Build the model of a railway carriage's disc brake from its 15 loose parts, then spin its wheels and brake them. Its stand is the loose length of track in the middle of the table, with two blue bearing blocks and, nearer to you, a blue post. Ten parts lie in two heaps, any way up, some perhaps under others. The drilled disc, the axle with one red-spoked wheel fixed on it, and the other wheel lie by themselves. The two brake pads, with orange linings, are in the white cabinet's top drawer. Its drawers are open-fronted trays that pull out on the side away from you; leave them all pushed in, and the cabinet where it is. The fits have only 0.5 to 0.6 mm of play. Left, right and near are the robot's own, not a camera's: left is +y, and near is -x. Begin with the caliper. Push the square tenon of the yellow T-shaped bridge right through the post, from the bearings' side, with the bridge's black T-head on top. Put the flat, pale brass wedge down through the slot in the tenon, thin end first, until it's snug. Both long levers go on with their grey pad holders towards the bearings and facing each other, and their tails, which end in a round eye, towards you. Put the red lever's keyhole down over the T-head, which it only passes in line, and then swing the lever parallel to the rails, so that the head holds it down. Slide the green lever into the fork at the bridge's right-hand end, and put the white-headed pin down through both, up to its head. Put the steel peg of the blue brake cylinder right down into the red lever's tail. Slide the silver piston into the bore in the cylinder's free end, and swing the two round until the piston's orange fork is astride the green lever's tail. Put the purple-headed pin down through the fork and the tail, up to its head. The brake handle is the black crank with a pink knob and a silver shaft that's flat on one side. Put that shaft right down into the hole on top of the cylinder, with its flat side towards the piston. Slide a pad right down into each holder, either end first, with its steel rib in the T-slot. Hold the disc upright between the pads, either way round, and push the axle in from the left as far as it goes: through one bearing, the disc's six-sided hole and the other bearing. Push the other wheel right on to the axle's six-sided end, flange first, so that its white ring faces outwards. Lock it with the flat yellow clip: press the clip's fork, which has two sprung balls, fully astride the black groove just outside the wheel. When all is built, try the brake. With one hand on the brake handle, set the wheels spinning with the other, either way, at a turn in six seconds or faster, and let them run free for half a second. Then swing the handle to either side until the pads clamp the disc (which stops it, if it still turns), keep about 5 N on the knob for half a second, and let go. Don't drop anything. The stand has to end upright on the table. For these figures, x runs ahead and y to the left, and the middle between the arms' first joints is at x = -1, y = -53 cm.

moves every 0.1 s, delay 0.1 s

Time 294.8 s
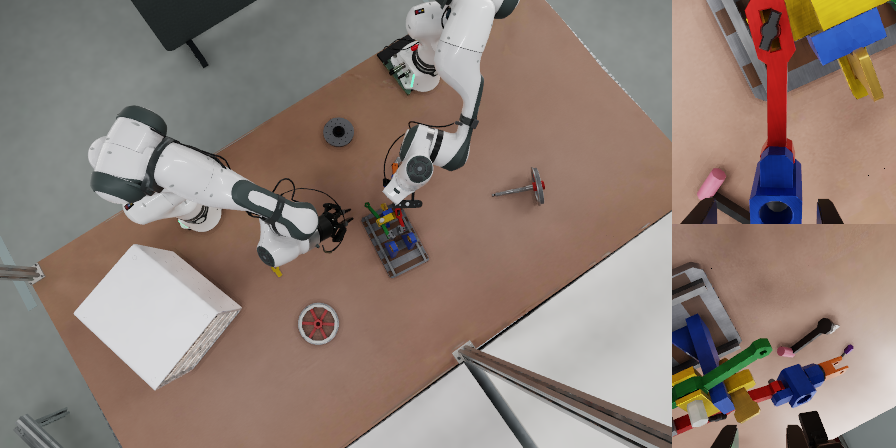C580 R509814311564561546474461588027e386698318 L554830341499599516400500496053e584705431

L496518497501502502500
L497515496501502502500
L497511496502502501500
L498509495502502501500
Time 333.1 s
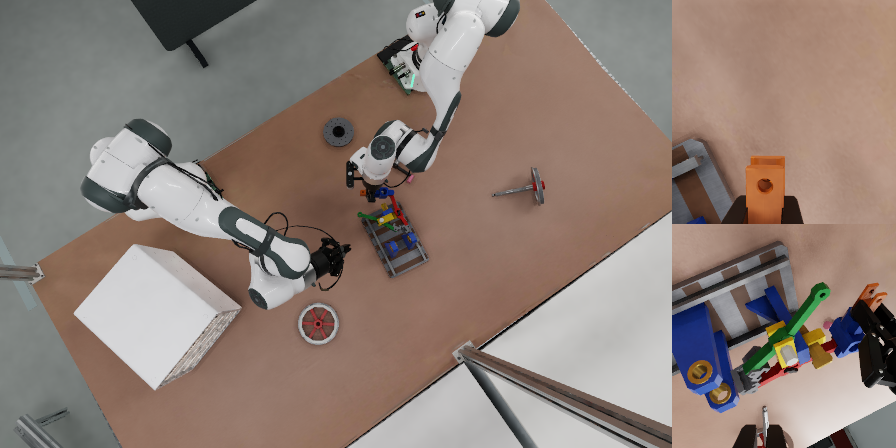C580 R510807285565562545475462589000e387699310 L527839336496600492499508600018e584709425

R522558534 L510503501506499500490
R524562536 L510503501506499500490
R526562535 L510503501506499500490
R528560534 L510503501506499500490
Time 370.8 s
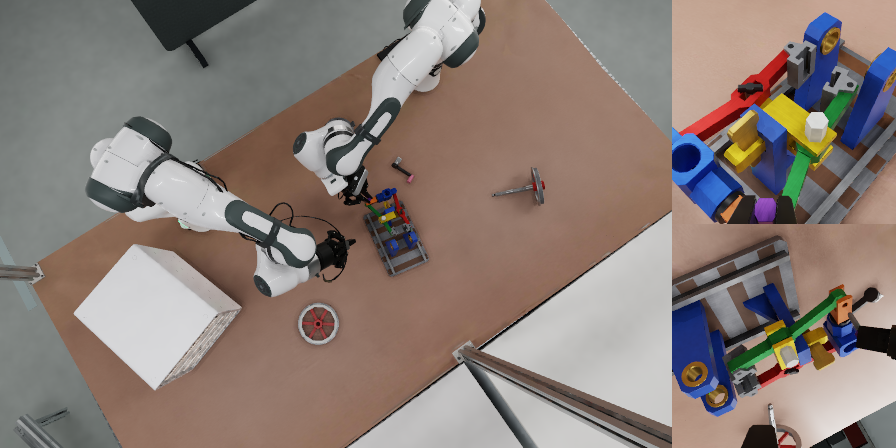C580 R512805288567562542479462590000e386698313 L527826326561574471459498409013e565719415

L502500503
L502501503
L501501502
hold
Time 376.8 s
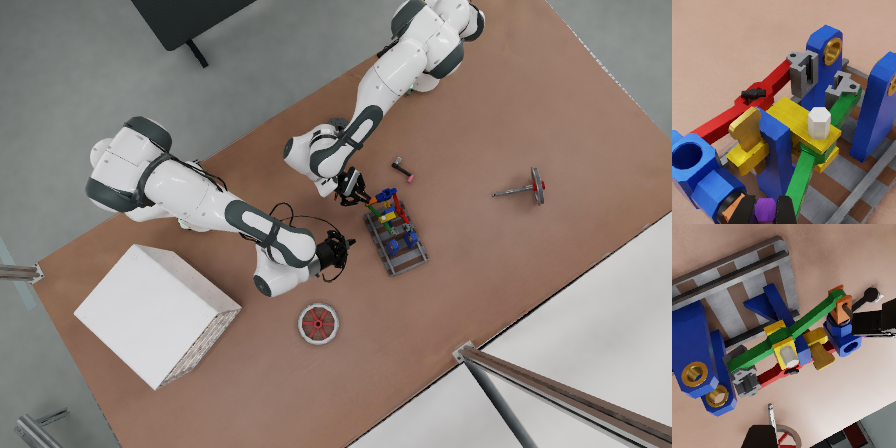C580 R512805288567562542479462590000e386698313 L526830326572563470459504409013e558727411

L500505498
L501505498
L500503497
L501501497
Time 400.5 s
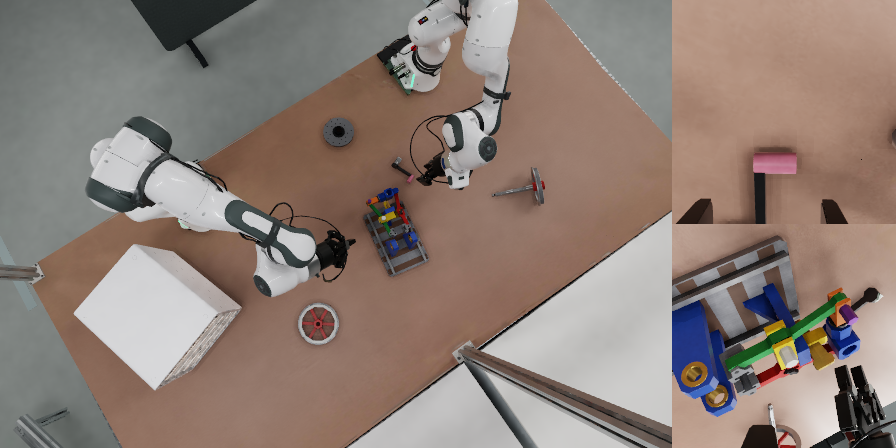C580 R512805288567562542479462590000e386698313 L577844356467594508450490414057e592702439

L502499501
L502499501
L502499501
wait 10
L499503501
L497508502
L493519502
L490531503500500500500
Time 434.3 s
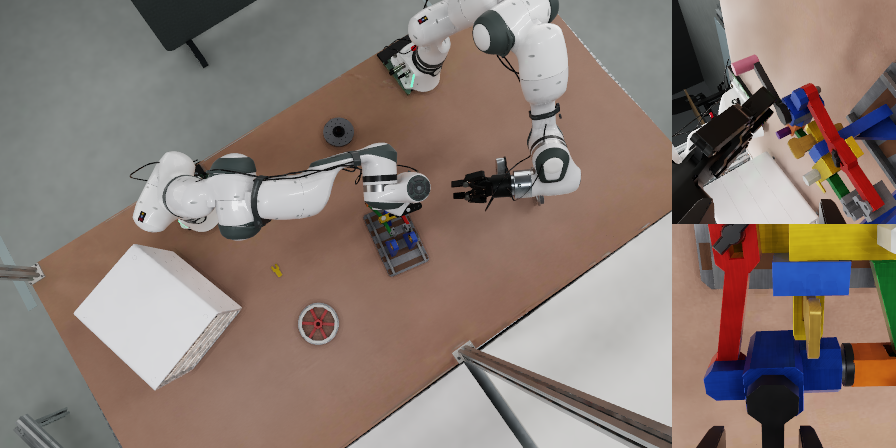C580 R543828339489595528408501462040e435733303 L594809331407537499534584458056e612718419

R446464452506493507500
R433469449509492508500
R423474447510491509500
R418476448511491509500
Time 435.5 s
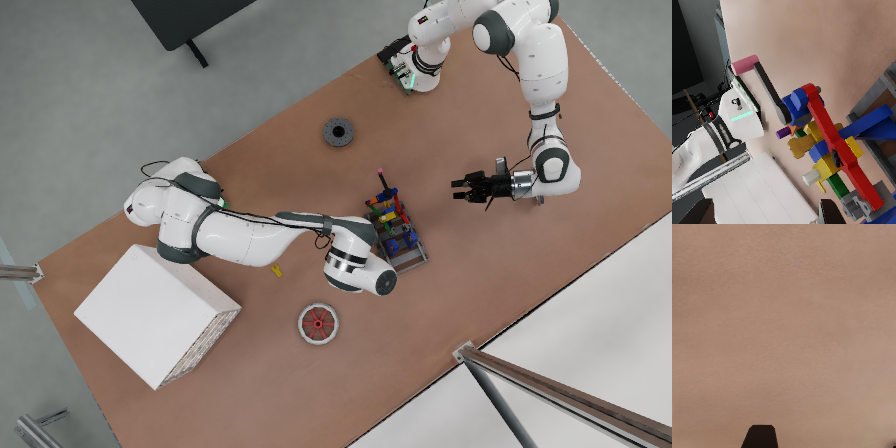C580 R491814281460583539420489442000e412717286 L594809331407537499534584458056e612718419

R427476453512493506500
R427476452512492506500
R427476449511491506500
R429476448511491506500
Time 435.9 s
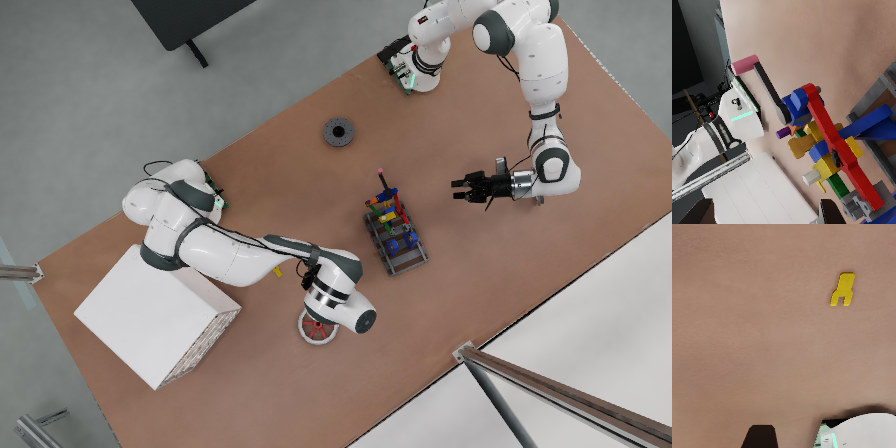C580 R468809261451575545425489435000e406716281 L594809331407537499534584458056e612718419

R432475447511492505500
R434475447512492505500
R436477447513493505500
R437479446514493505500
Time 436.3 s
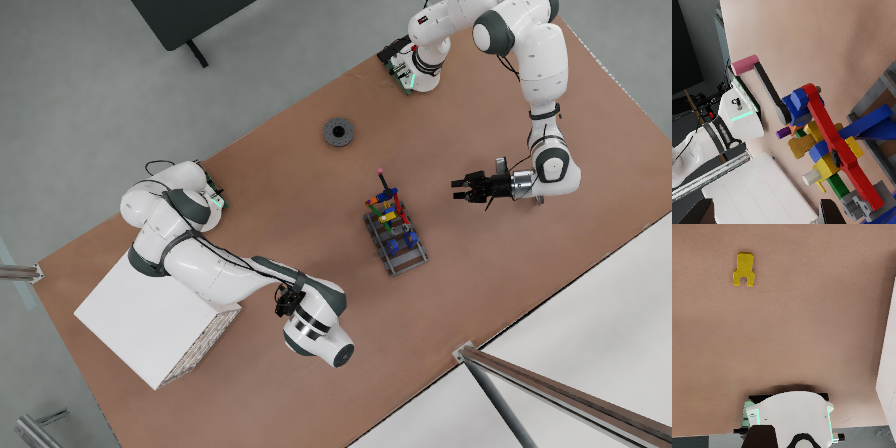C580 R450804245444569546429489430000e403717277 L594809331407537499534584458056e612718419

R439481445515494505500
R440482445515494505500
R441482444515494505500
R442482444515494505500
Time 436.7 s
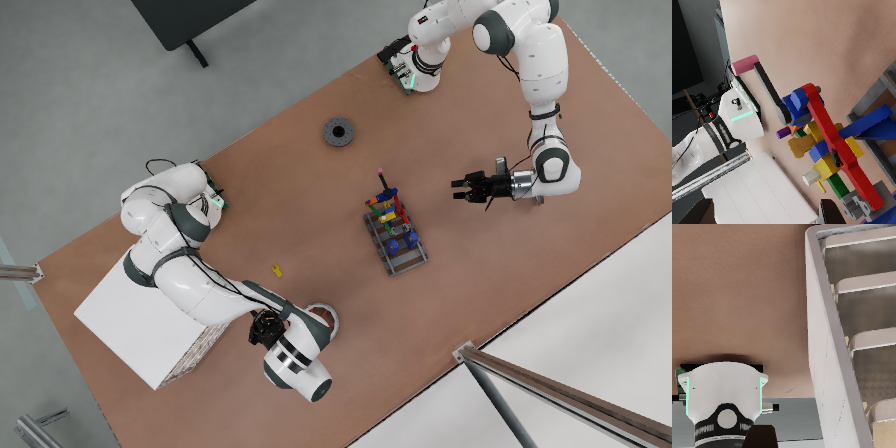C580 R427800223435558549435491424000e401723268 L594809331407537499534584458056e612718419

R448483449515495504500
R454484455514497503500
R467486467512498502500
R477487477510498501500
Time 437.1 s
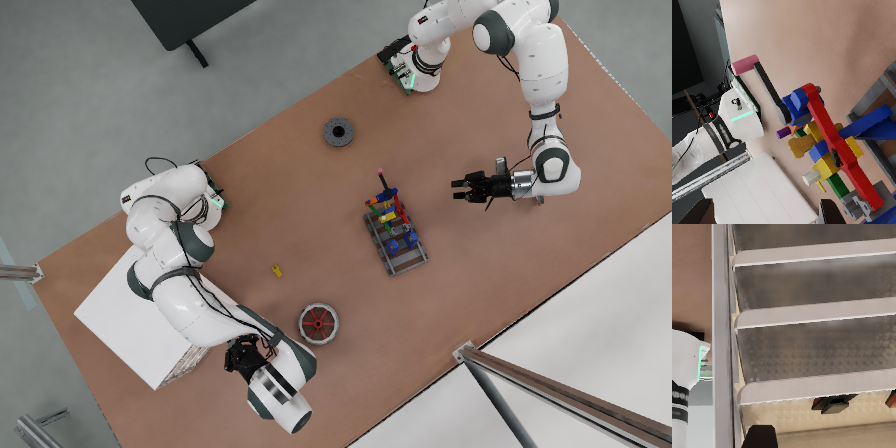C580 R414798209431551551438494422000e401729262 L594809331407537499534584458056e612718419

R489489489508499499500
R497489498507499499500
R500489503506499498500
R500489504505499499500
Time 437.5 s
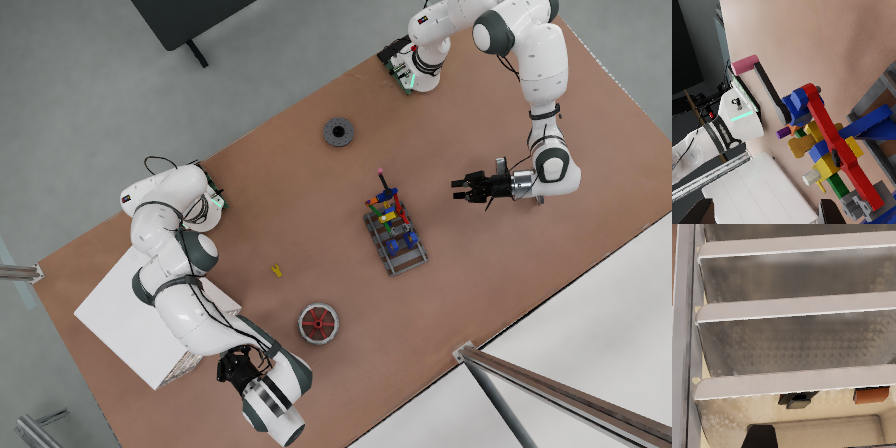C580 R411797205430549552438495422000e401734259 L594809331407537499534584458056e612718419

R499490504505499499500
R499490505505499499500
R500492504504499499500
R500495502
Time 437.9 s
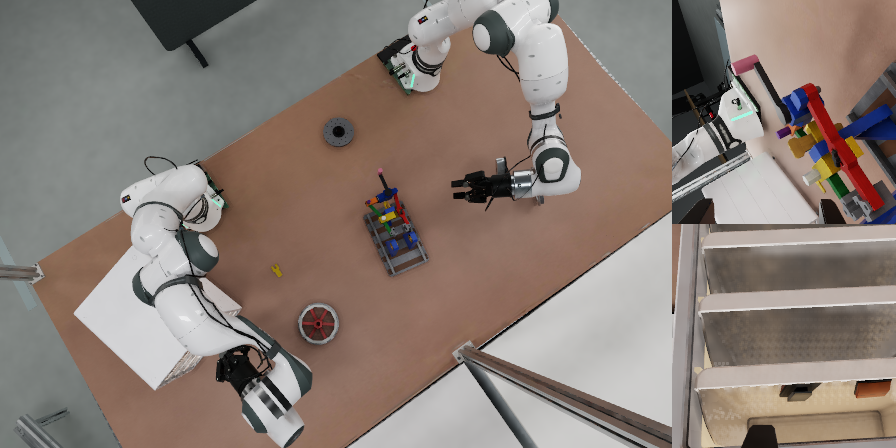C580 R411795206430548553439498421000e401734259 L594809331407537499534584458056e612718419

R501498501
hold
hold
hold
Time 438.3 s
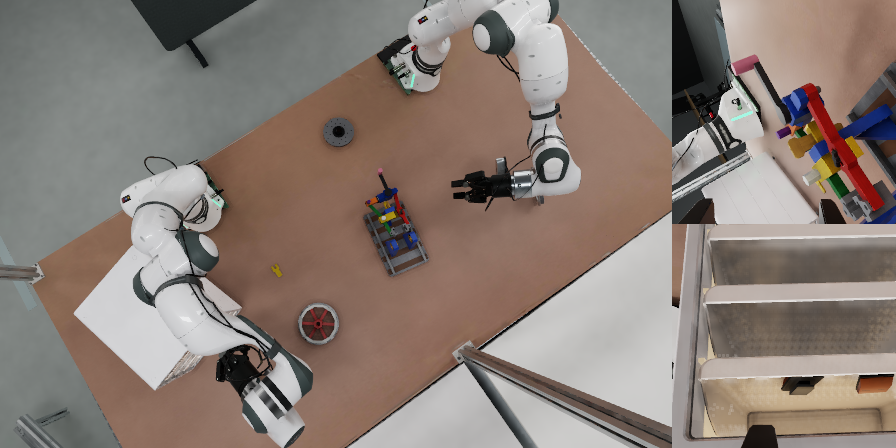C580 R411795206430547554439499421000e401734259 L594809331407537499534584458056e612718419

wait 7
R497502503
R494504505
R487509511
R480514517
R474517522
R470517527
R471513529
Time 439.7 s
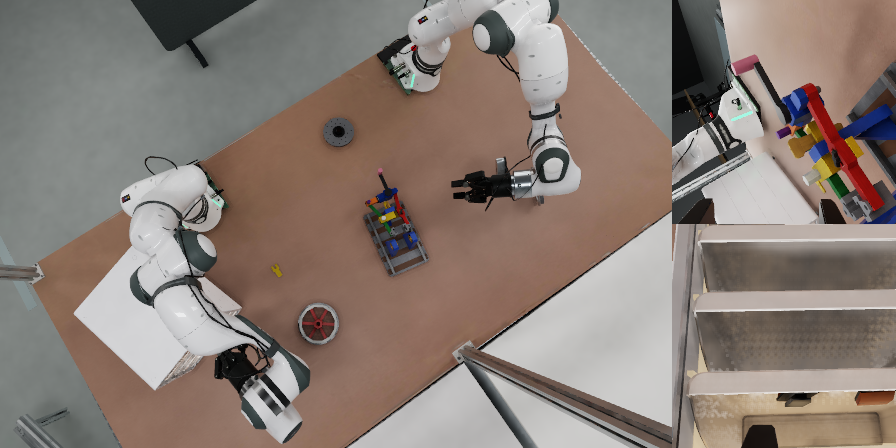C580 R406800208429545554440500420000e399731259 L594809331407537499534584458056e612718419

R474511530498502498500
R478509530497502498500
R482510529497502498500
R484510528497503497500
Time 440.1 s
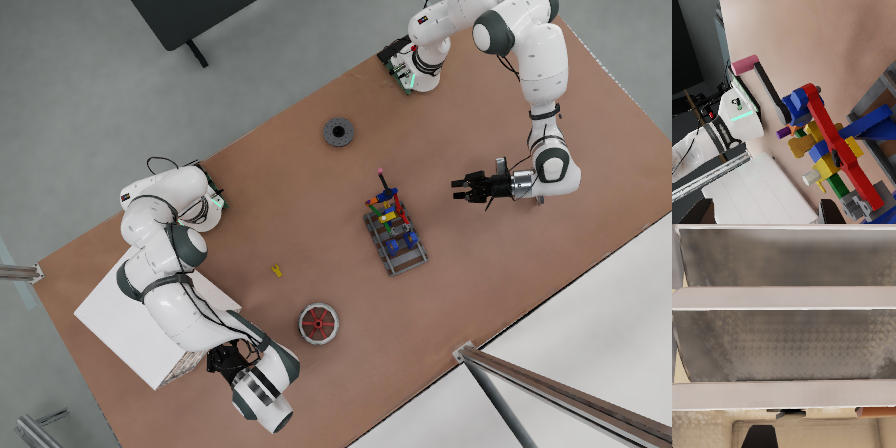C580 R399803212428544553441500419000e395725262 L594809331407537499534584458056e612718419

R485510527497503497500
R488509525497504497500
R490508523497504497500
R495506519496504497500
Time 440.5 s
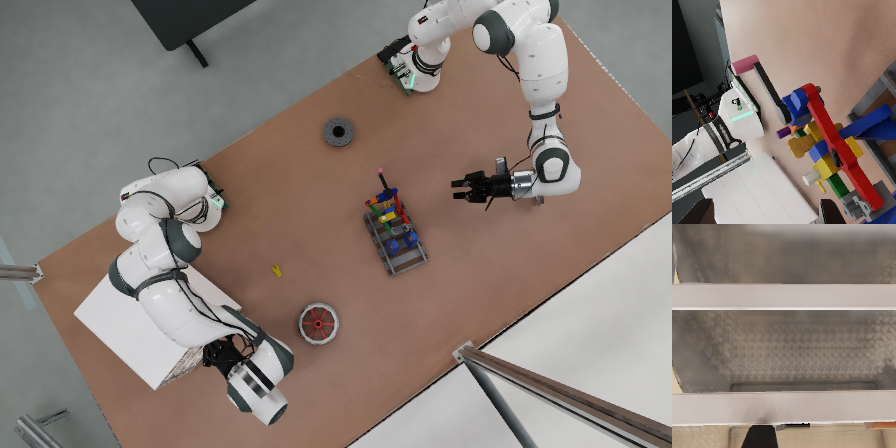C580 R396805215428544553441501419000e393722264 L594809331407537499534584458056e612718419

R499505515496504496500
R504505511494504494500
R508506508493504492500
R512507505490504488500
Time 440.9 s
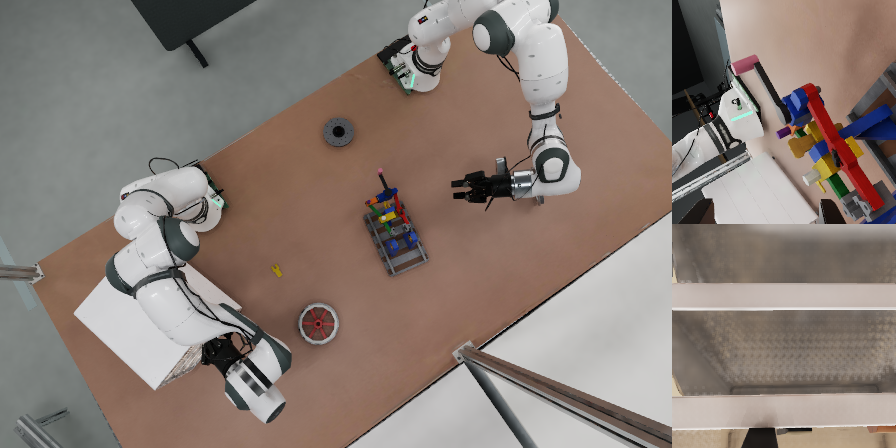C580 R396805215428547552441500419000e392721266 L594809331407537499534584458056e612718419

R515508503487504485500
R516506502485504482500
R516503502483504480500
R517501502483504479500
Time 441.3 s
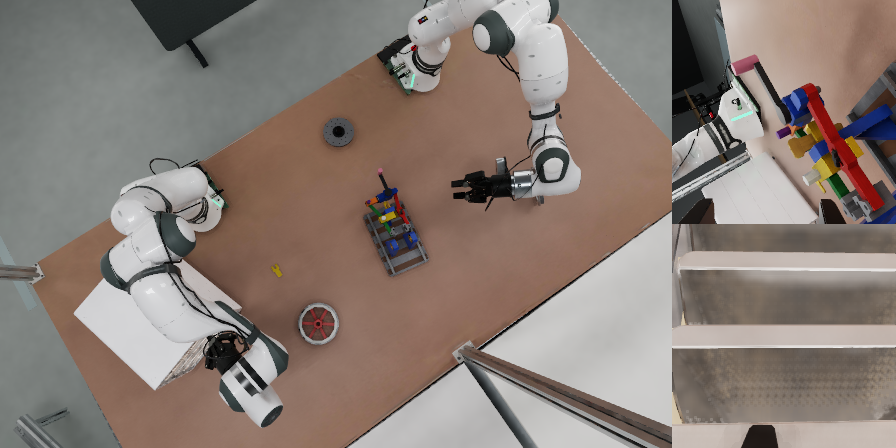C580 R402808210438565544441500419000e389716270 L594809331407537499534584458056e612718419

R518500502483504478500
R521500501484503480500
R524501499486503482500
R528502496489502484500
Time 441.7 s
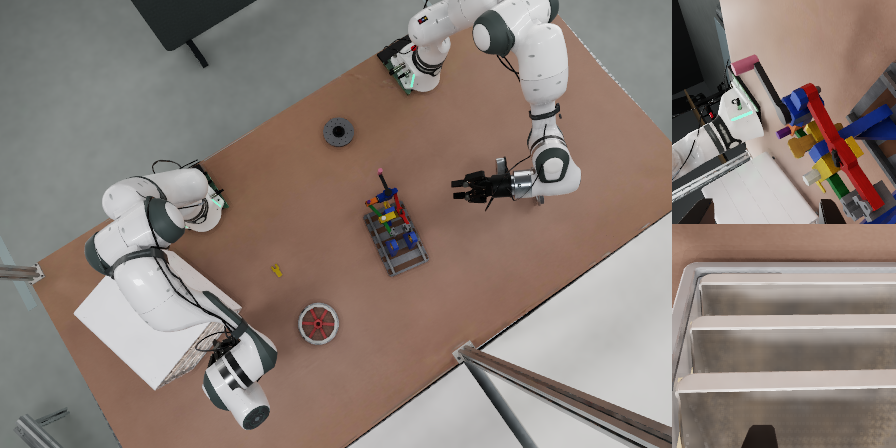C580 R407808206451580535441498420000e386711276 L594809331407537499534584458056e612718419

R531504492491502485500
R533504488492502486500
R535504486492503487500
R536502484493503487500
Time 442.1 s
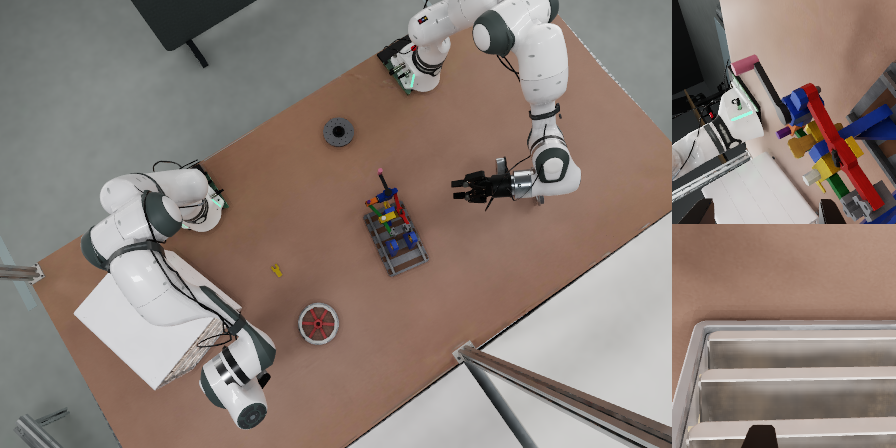C580 R417809199461588526442497419000e386709278 L594809331407537499534584458056e612718419

R537501482493503487500
R534502485495504489500
R531504487496504490500
R523504493498504492500
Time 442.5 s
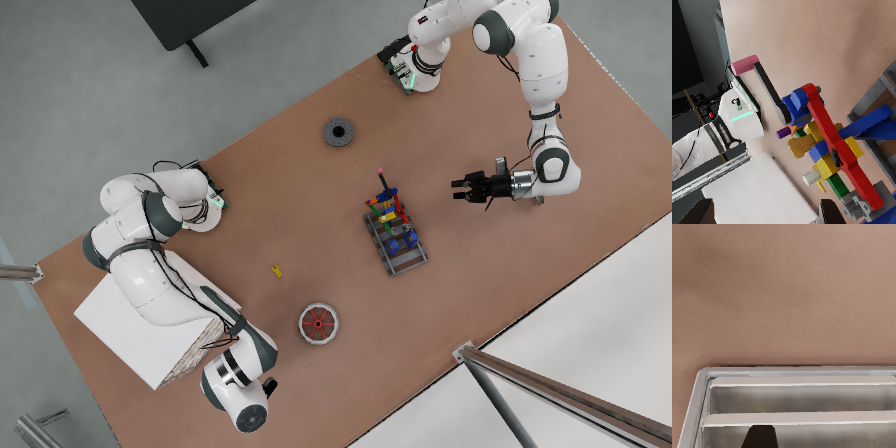C580 R424808194467592520442497419000e386710277 L594809331407537499534584458056e612718419

R517504498498504493500
R511496503499504493500
R508488506498504493500
R505475508497504492500
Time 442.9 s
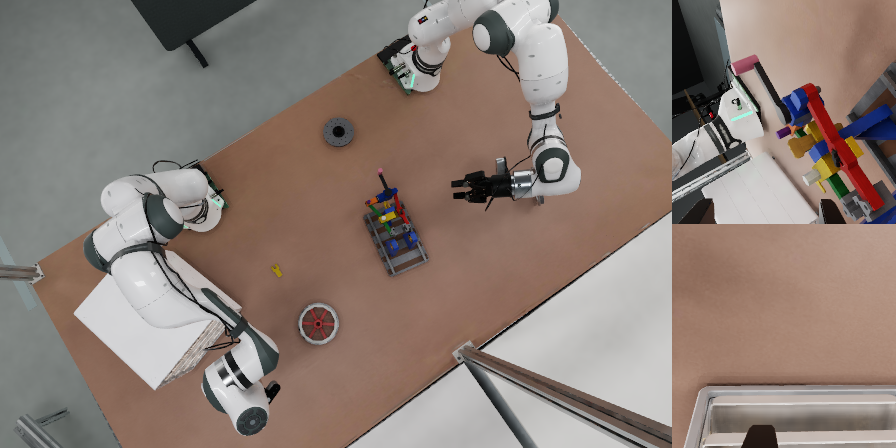C580 R426808193469593519442498419000e386710277 L594809331407537499534584458056e612718419

R501464509496504491500
R493452510495503490500
R484446511494503489500
R470443512494503488500
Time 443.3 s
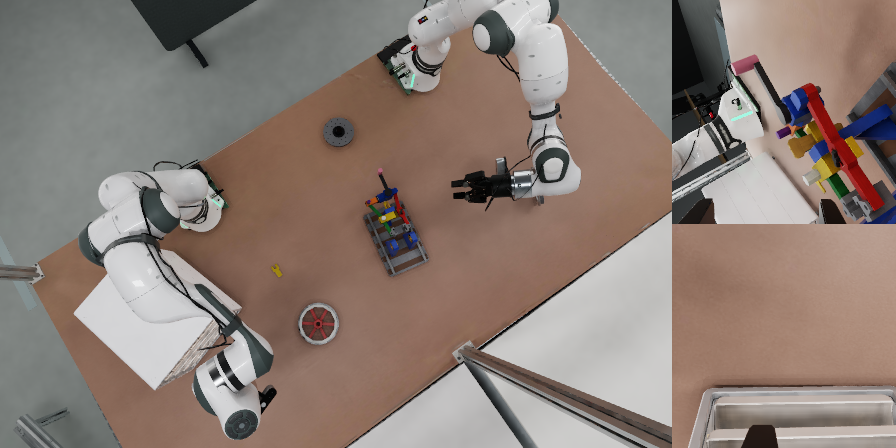C580 R424794191477596514441498419000e383706284 L594809331407537499534584458056e612718419

R457444514494503488500
R451450514494502488500
R450456514494502489500
R462469514494503491540
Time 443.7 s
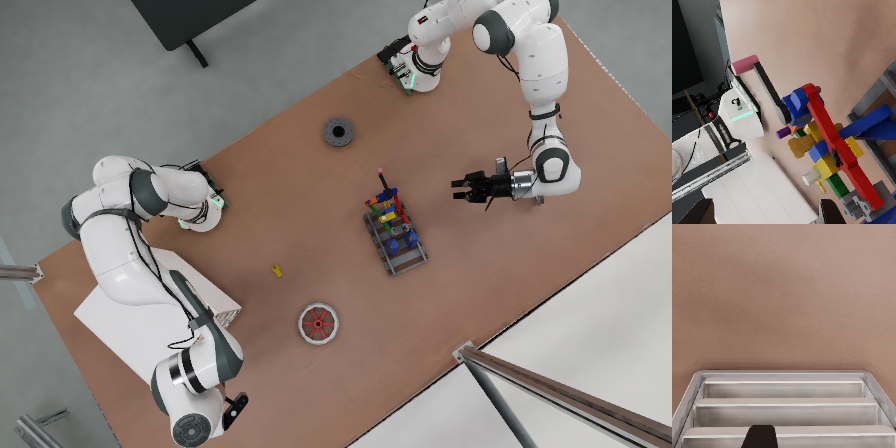C580 R412779190485598510441499419000e378701293 L594809331407537499534584458056e612718419

R474479513495503492540
R489492512497502494540
R498500511498502495532
R503505510498502495518
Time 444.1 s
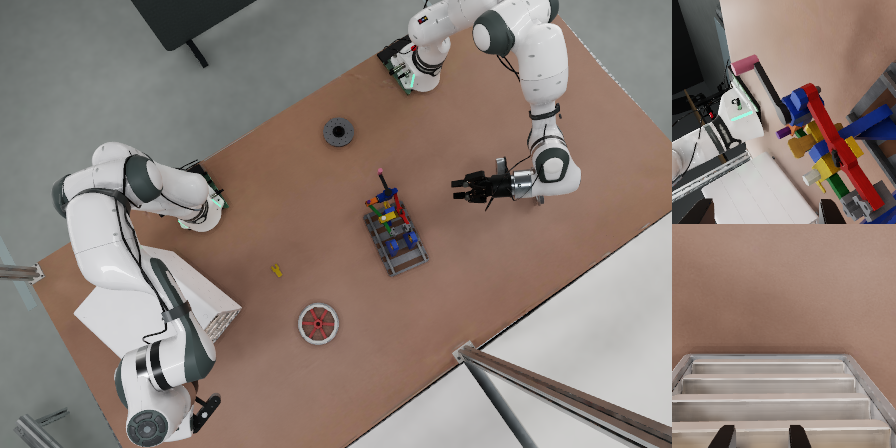C580 R404773191488599507441498420045e376699300 L594809331407537499534584458056e612718419

R504505509498502495505
R503504509498502496500
R502502509499502496500
R500501509499502497500
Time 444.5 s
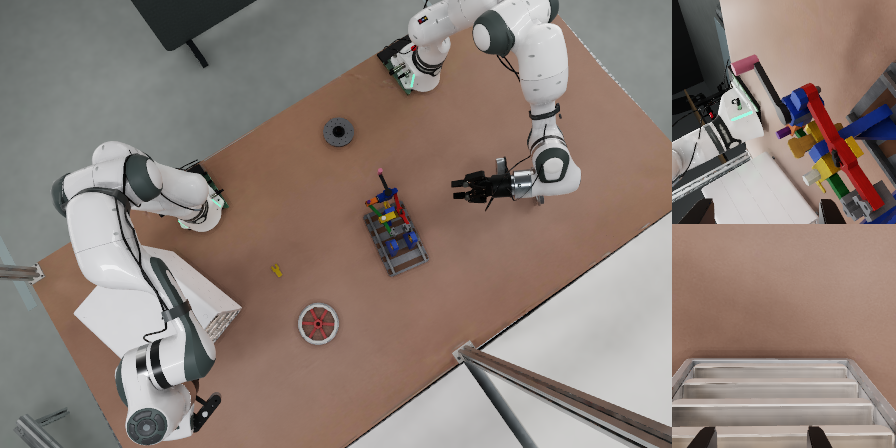C580 R405774191490599506440499420048e376698301 L594809331407537499534584458056e612718419

R499502508
R499502505
R501503503
R502502500
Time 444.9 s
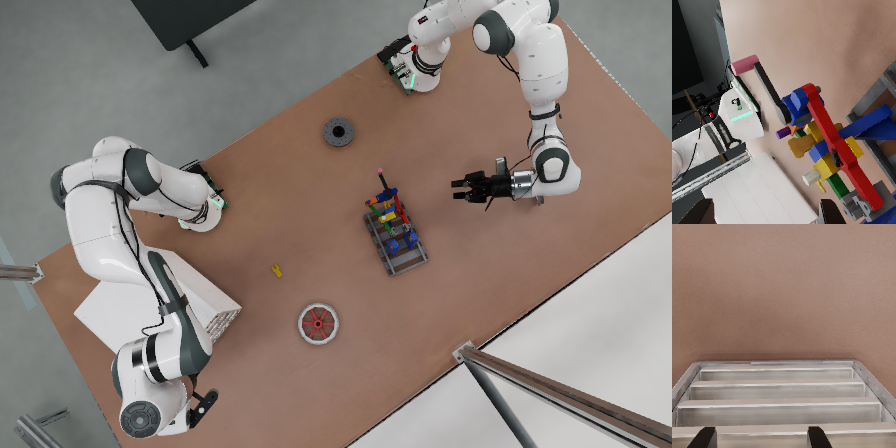C580 R405774194492600505439499421048e375698304 L594809331407537499534584458056e612718419

R502502498
R501501498
R501500497
R501500497
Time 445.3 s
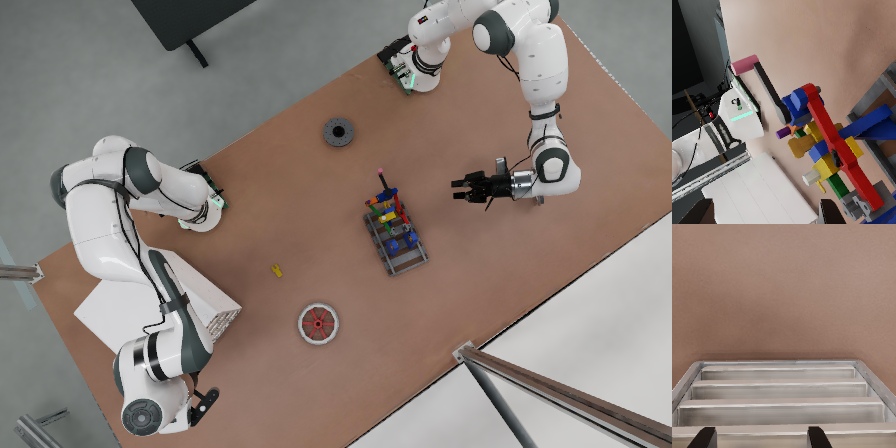C580 R405774194492600505439499421048e375698304 L594809331407537499534584458056e612718419

R501500497
R501500497
R501500497
R501500497
R501500497
R501500497
R501500497
R501500498
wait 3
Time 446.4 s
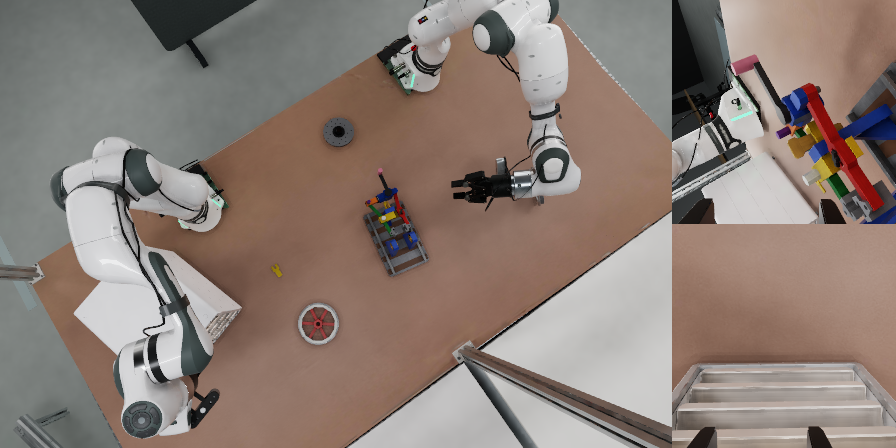C580 R405774193492600505439500421048e375698303 L594809331407537499534584458056e612718419

R499500502
R499500502
R499503504503500503460
R500506506505500506460
R500514511511500514460
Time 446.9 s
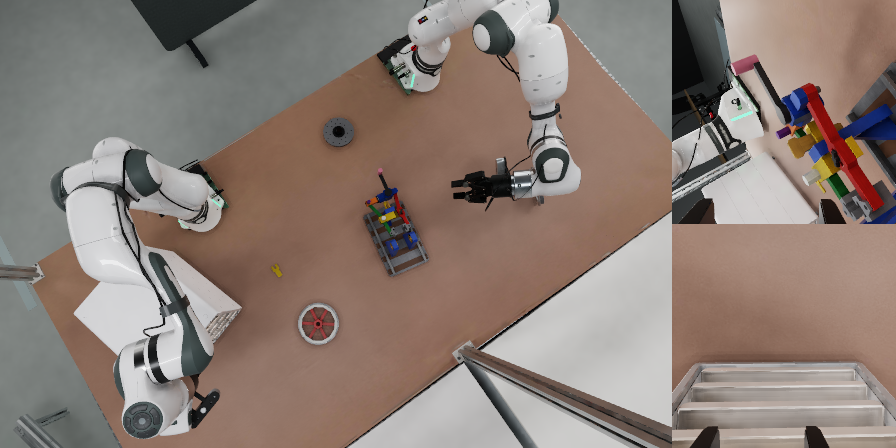C580 R406775195490599509440501420020e376699300 L594809331407537499534584458056e612718419

R500520512515500522472
R502528514521500530489
R505534514524500534500
R507537513527500537500
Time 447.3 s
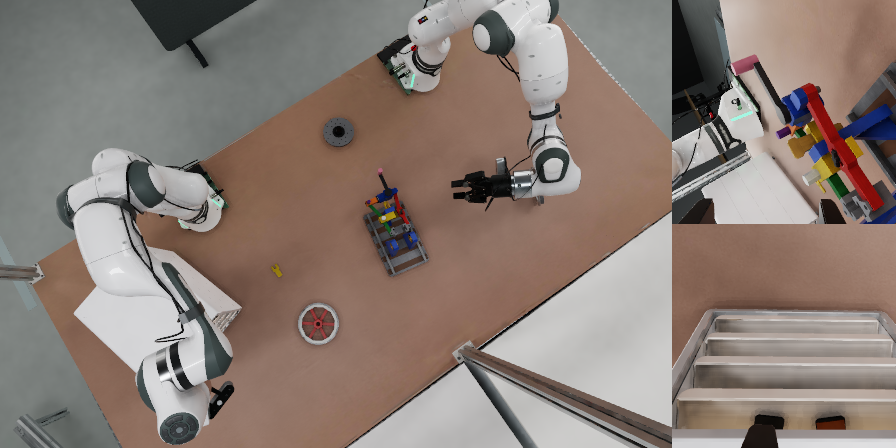C580 R406782203464588530440503420000e381705287 L594809331407537499534584458056e612718419

R507539511527500538500
R506535508525500536500
R506531505522500533500
R505521502515500526500
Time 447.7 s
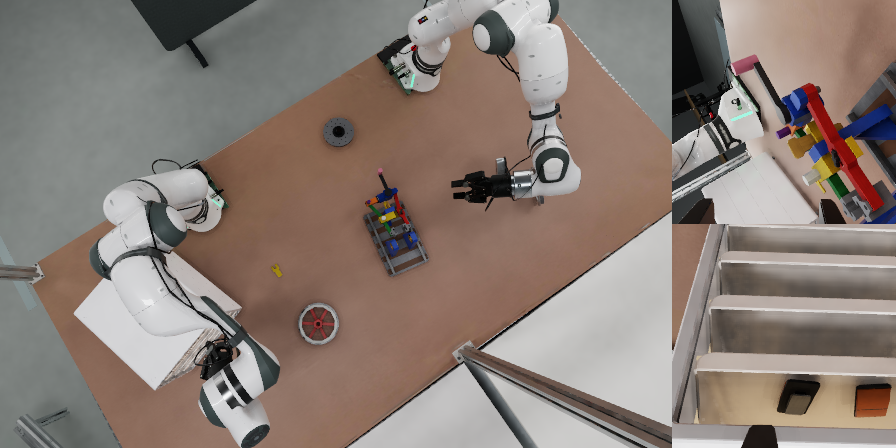C580 R407794210438560551440506420000e391719268 L594809331407537499534584458056e612718419

R503512499510500520500
R501501496503499513500
R499493495499499509500
R498489495497499506500
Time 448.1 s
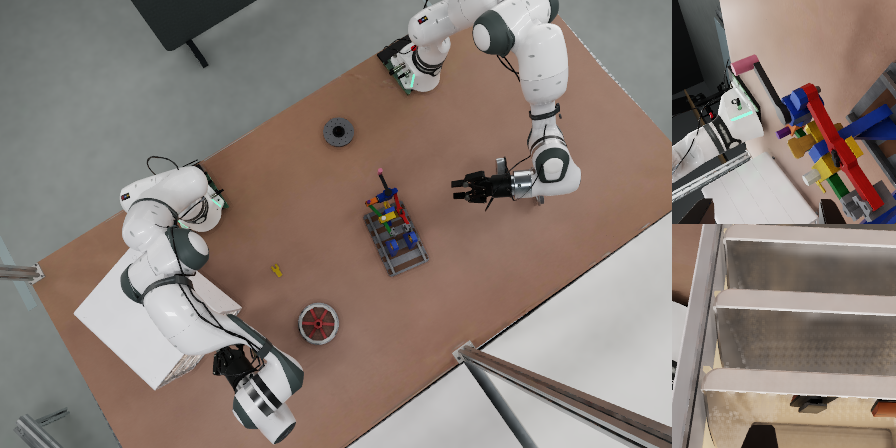C580 R408798210433548557439508421000e397729260 L594809331407537499534584458056e612718419

R498489495496499505500
R498491496496498505500
R497494497497498505500
R498495498497498505500
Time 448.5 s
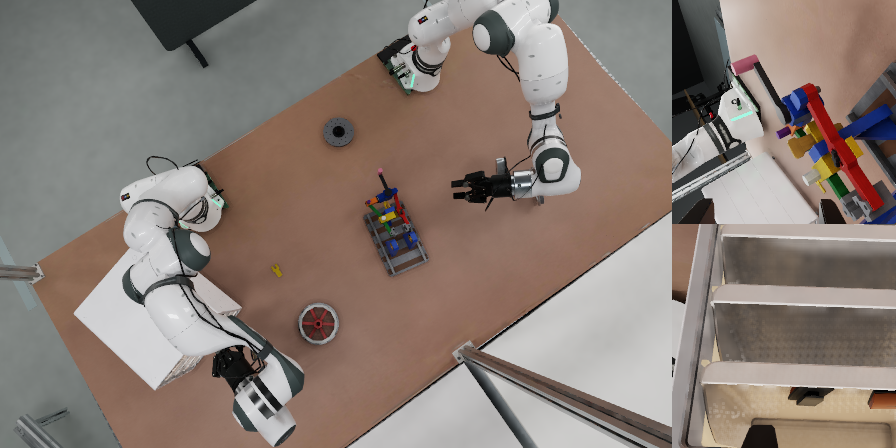C580 R408797209432548556439505421000e398730259 L594809331407537499534584458056e612718419

R499496500498499504500
R499498500
R499498500
R498499500
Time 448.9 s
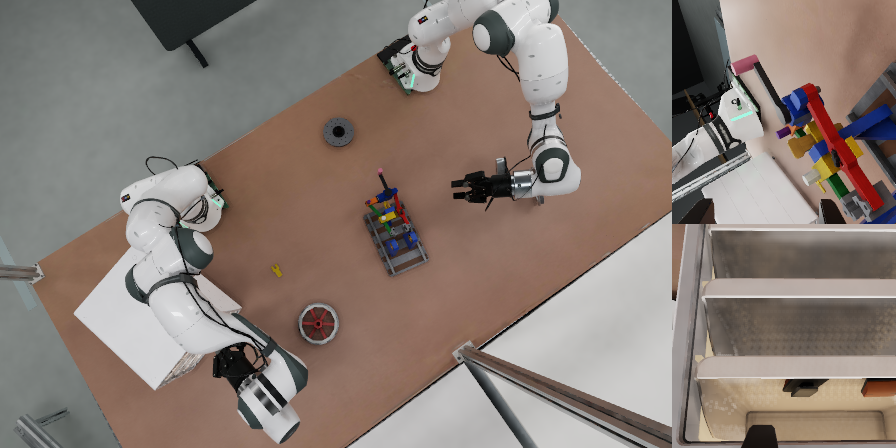C580 R408796209430547554440502420000e399730260 L594809331407537499534584458056e612718419

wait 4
R496502503
R492504506
R485508511
R479513517
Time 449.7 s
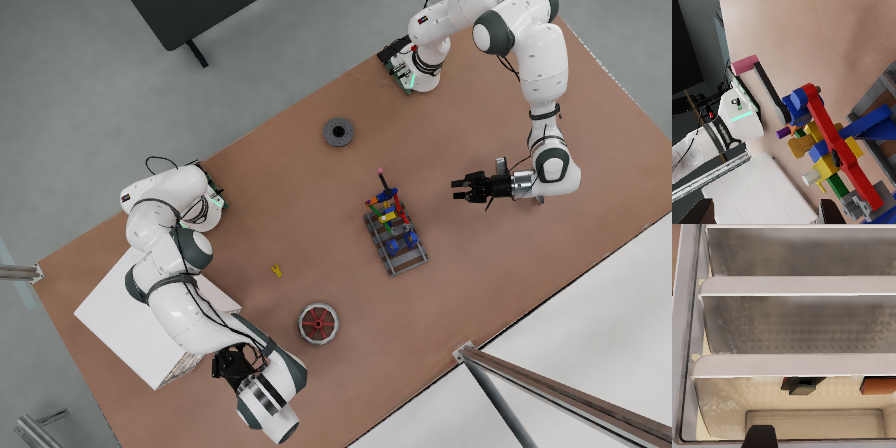C580 R407796209430546555439501421000e398729260 L594809331407537499534584458056e612718419

R477516519
R477516522
R481514521
R485513520
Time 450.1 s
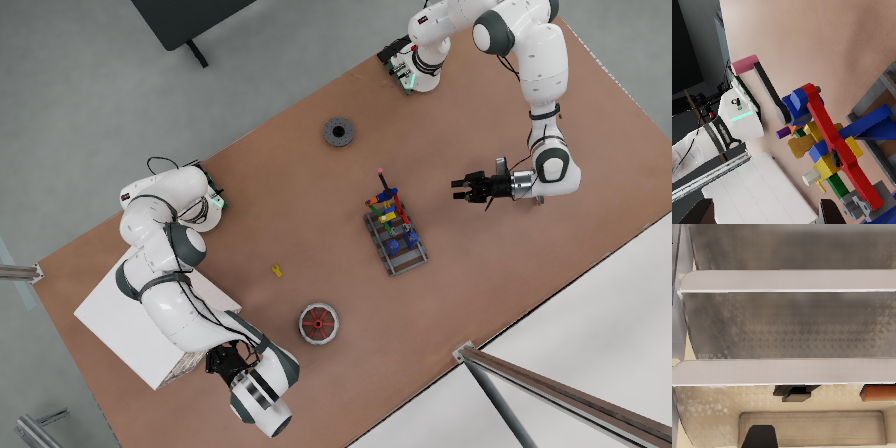C580 R400799212429545554440501420000e395725262 L594809331407537499534584458056e612718419

R489512519500500497500
R490512518500501496500
R489511519500501497500
R489512519500502497500
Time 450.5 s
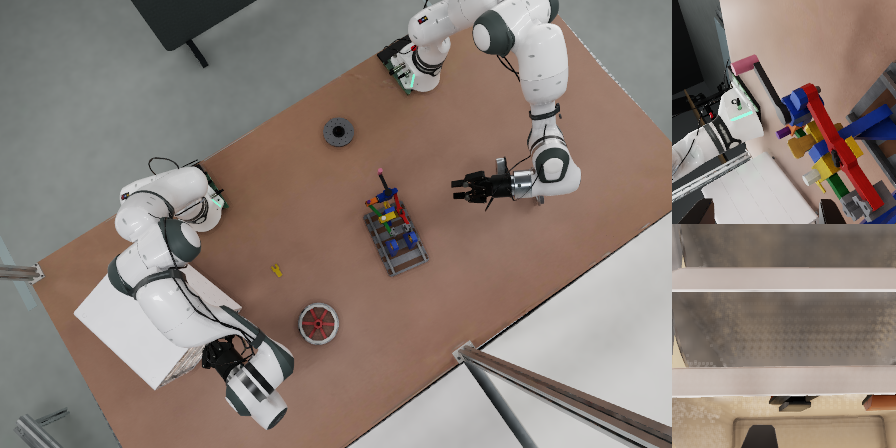C580 R397802215428545553441501419000e393722265 L594809331407537499534584458056e612718419

R491511518499502496500
R493511518498502495500
R496512515496502492500
R500513514494502489500
